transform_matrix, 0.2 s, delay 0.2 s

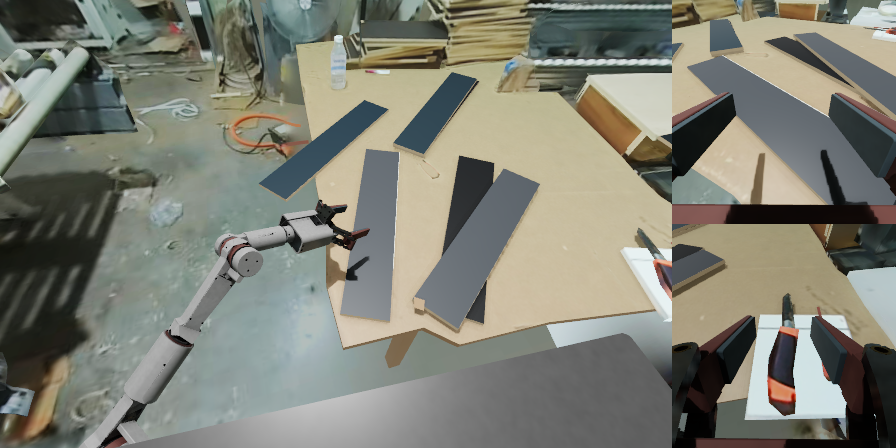R 296 -857 132, 79 -20 -58, -24 -97 0, 51. L 580 -158 104, 36 -85 -39, -92 -39 -1, 78. Base. Head -12 52. Camera 113 -11 696, 61 -13 -78, -20 -98 0
right matrix: 0.559 -0.243 0.793 0.296 -0.139 -0.970 -0.200 -0.857 0.818 0.002 -0.576 0.132; gripper: 0.051
left matrix: 0.147 -0.920 0.363 0.580 -0.361 -0.391 -0.846 -0.158 0.921 -0.006 -0.390 0.104; gripper: 0.078
base: 0.000 0.000 0.000
head: -0.210 0.907

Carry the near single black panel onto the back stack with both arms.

right gripper: 0.049
left matrix: 0.172 -0.908 0.382 0.588 -0.343 -0.419 -0.841 -0.178 0.924 0.014 -0.383 0.088
head: -0.207 0.905
